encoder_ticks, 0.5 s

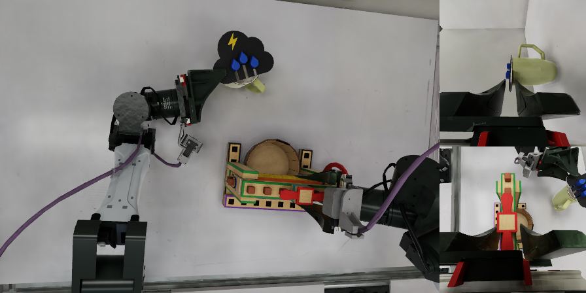R joints 23 100 83 -39 -48 -48, 341 -44 182, 5 83 -55, 100 -6 0, 46. L joints -4 142 87 62 76 86, 557 118 120, 18 -98 0, 3 0 -100, 21. Camera 449 208 702, -5 -17 -98, 4 -99 16
2308,3183,2998,1602,1499,1498,46,1997,3667,3037,2754,2915,3026,21

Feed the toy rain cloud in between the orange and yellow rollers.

2312,3170,2997,1611,1488,1498,46,1997,3667,3037,2754,2915,3026,0
